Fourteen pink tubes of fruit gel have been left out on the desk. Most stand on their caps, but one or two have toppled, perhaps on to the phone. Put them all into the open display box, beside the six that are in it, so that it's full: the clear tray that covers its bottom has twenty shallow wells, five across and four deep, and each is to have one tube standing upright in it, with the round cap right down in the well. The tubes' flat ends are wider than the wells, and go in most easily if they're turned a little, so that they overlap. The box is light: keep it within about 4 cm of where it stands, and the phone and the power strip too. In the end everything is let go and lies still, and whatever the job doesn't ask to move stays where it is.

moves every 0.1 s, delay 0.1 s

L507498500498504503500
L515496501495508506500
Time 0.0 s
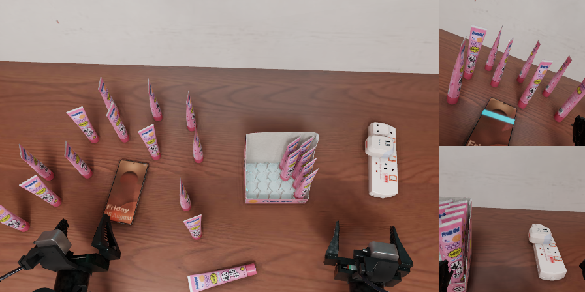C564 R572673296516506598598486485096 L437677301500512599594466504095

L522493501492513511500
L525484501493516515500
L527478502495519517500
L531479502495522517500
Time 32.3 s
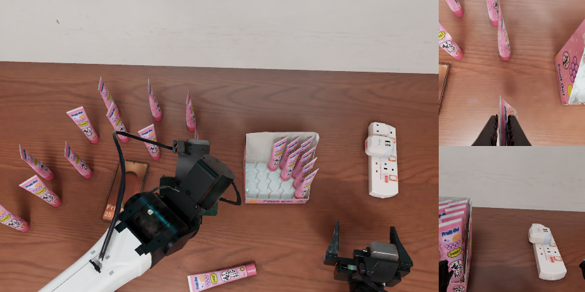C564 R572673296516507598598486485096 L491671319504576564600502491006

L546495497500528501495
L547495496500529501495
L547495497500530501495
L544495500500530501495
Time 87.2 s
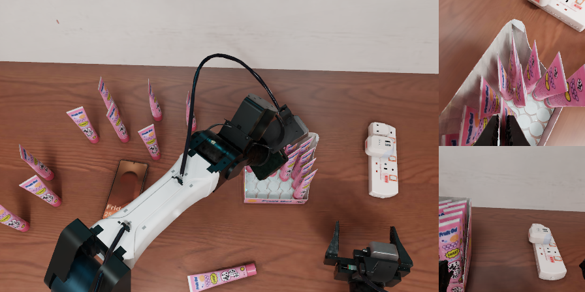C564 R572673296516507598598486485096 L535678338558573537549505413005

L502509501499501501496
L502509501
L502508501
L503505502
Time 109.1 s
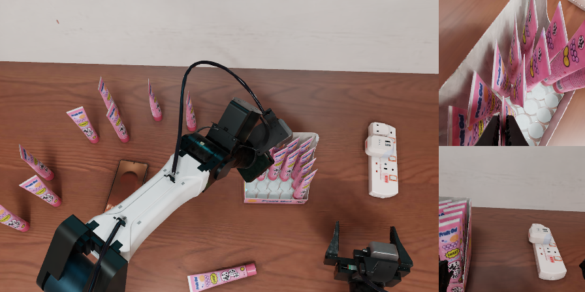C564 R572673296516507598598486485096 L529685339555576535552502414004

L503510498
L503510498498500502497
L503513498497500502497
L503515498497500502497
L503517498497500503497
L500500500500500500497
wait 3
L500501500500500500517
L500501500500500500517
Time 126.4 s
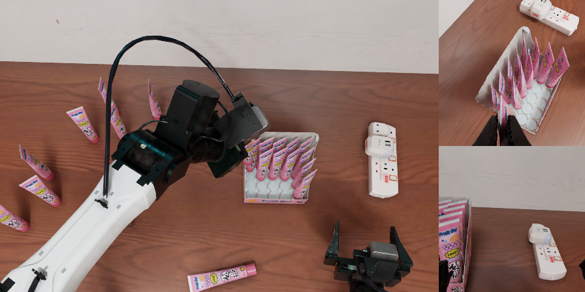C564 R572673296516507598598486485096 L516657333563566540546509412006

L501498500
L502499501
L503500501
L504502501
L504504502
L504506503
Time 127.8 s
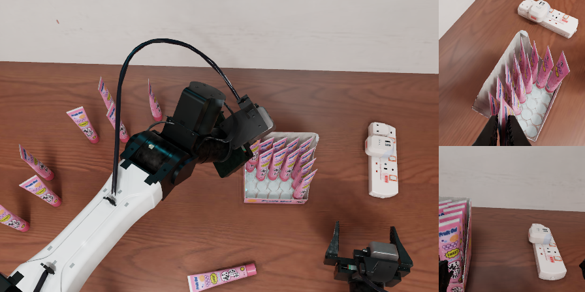C564 R572673296516507598598486485096 L519658334565565540545509411006

L502514504497500502495
L502514504497500502495
L502512503498500502495
L502512503498500502495
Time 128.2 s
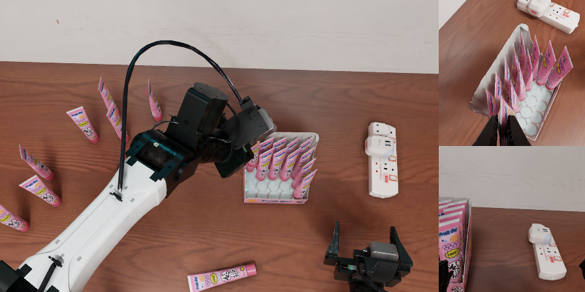C564 R572673296516507598598486485096 L519662334564567538545508411006

L502512503
L501514504498500502495
L501515504497499502495
L501516504497499502495
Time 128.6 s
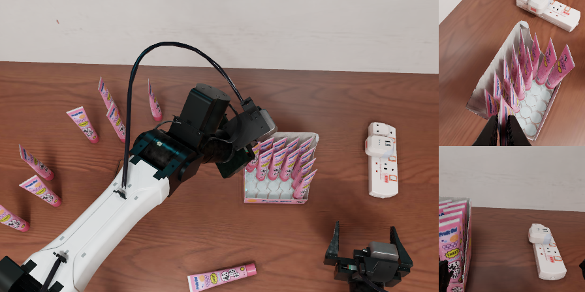C564 R572673296516507598598486485096 L520664335563568538545508411006

L501515504497500502495
L501515504497500502495
L501515504497500502495
L501514504498499502495
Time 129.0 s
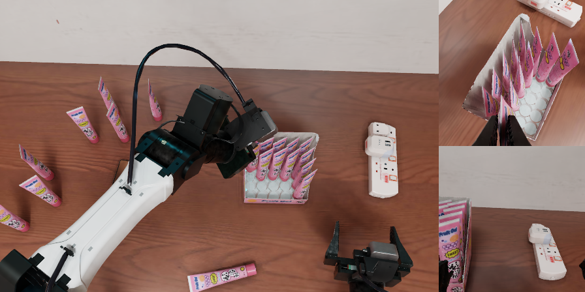C564 R572673296516507598598486485096 L520667335562569536545506411006

L501513504
L501514504498500502495
L500516503497500503495
L500517503497500503495
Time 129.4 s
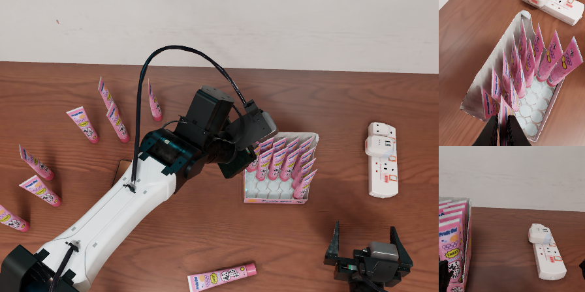C564 R572673296516507598598486485096 L521669336562570536545506411006

L500515503497499502495
L500513503497499502495
L500514504497499502495
L501515504497500502495
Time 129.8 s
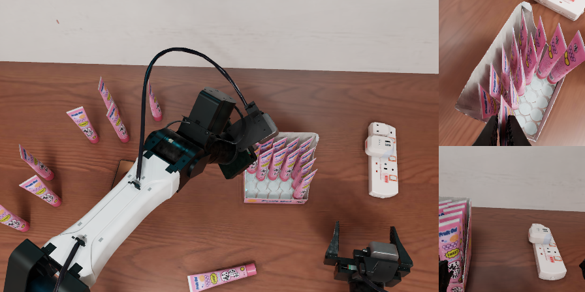C564 R572673296516507598598486485096 L521672336561572534545505411006

L501514504498500502495
L501513504498500502495
L501512505
L501512505498499502495
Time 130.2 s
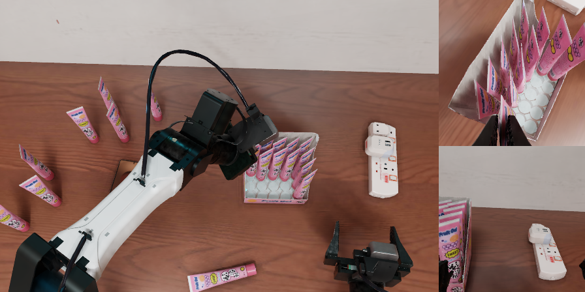C564 R572673296516507598598486485096 L521675336560573533545503411006

L501512505
L501512506
L501511506
L501513506498499502495
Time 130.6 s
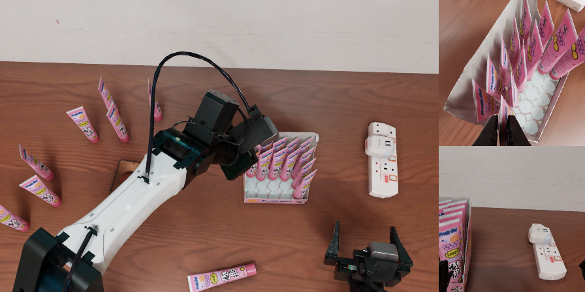C564 R572673296516507598598486485096 L522678337559574532545503411006

L500514505
L501514506
L501511506
L501511506
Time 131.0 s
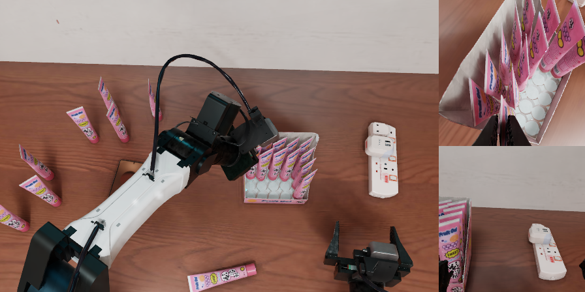C564 R572673296516507598598486485096 L522681338559575531545502411006

L500511506499499501495
L500514504498499502495
L499516504497499503495
L499515504497499502495
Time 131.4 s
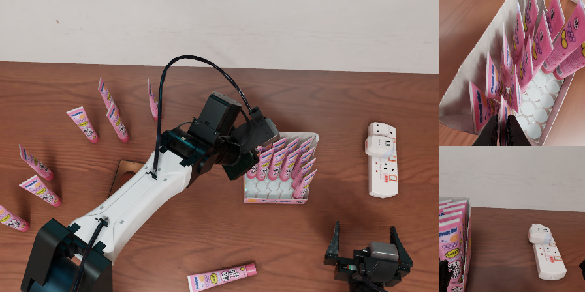C564 R572673296516507598598486485096 L522683339559575531545502411006

L499514504498499502495
L500513504498499502495
L500513504
L499514504498499502495
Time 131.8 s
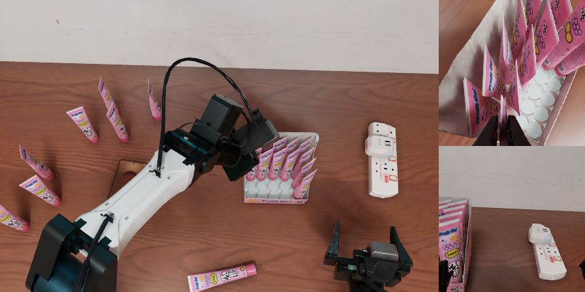C564 R572673296516507598598486485096 L523686339558576529545501411006

L499514503498499502495
L499514503497500502495
L499516503497500502495
L499518503497500503495
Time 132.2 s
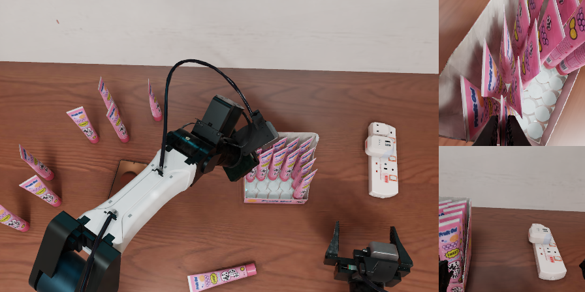C564 R572673296516507598598486485096 L523687339557577529545500411006

L499520502496499503495
L500500500500500500495
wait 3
L500501500500500500514
L500501500500500500512
L500501500500500500509
hold
L499502499
